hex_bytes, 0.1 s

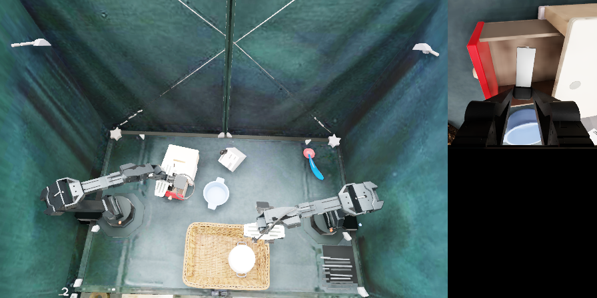R 176 1183 156, -1 97 -22, -100 0 4, 30. L -192 1234 407, 35 93 5, 25 -14 96, 24. Camera 1317, 2 90 43, 100 -2 0

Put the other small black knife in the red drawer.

80080080080080080076780E800831800800800FFF
